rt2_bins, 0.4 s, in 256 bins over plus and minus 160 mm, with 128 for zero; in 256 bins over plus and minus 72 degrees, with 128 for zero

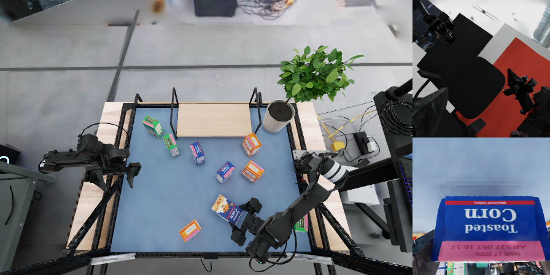R -223 -106 44, 33 59 -73, -82 56 8, 69. L -141 316 266, -83 -51 23, -26 72 65, 80. Camera -252 15 920, 41 0 -91, 0 -100 0

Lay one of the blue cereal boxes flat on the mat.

0 128 128 115 127 123 132 46 128 128 128 128 128 128 0
